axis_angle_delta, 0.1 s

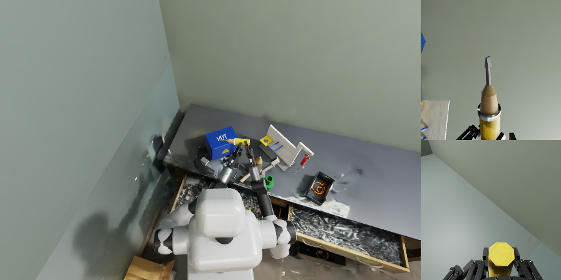R 480 -172 342, 70 26 66, 71 -26 -65, 35. L 450 -135 337, 83 -55 9, -4 11 99, 57. Camera -161 42 1340, 56 -2 -83, -6 -100 -2

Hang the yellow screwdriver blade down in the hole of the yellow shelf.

right position: 0.5 0.0 0.0; rotation: 0.27 0.54 0.79 0.2; gripper: 0.0
left position: 0.0 0.0 0.0; gripper: 5.8
